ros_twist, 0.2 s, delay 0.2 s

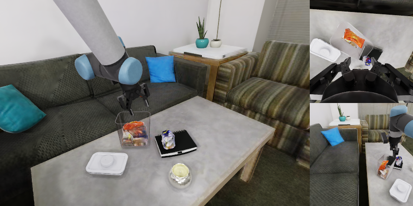R 716 143 211, 17 -21 -96, 96 -20 21, 68. Camera 309 -323 569, 65 59 -47, 66 -75 -2

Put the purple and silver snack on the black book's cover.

twist: {linear: {x: 0.004, y: 0.039, z: -0.046}, angular: {x: 0.06, y: -0.07, z: 0.08}}
gripper: {position: 0.062}
